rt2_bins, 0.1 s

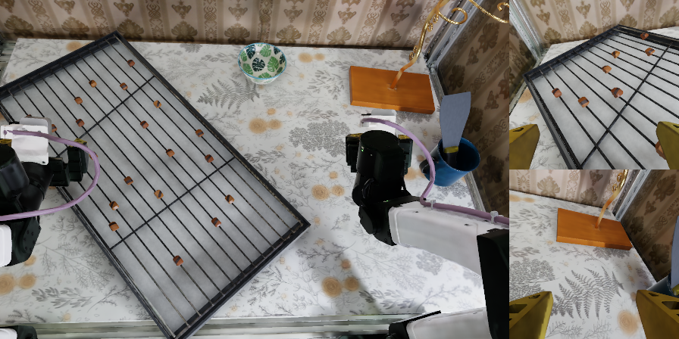R 389 -317 119, 84 -41 -37, -28 -89 36, 66. L 382 334 104, 93 9 -36, 4 -99 -14, 93. Camera -11 -5 727, 47 -8 -88, -3 -100 7

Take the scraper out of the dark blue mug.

0 129 124 134 120 124 119 77 128 128 128 128 128 128 0
